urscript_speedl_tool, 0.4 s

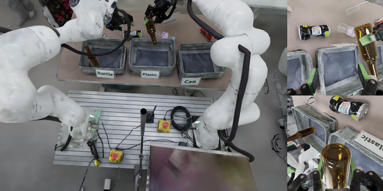R 40 806 733, -58 74 -34, 74 65 17, 54. L -85 769 679, 51 80 31, 85 -53 -3, 80. Camera 1004, 1 94 33, 100 -1 0

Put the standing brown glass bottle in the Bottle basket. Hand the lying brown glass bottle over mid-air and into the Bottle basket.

speedl(in_tool([-0.002, -0.003, 0.001, 0.02, -0.01, -0.01]), a=5) # right
rq_move(214) # right
speedl(in_tool([-0.055, 0.182, 0.046, -0.25, 0.05, -0.55]), a=5) # left
rq_move(21) # left
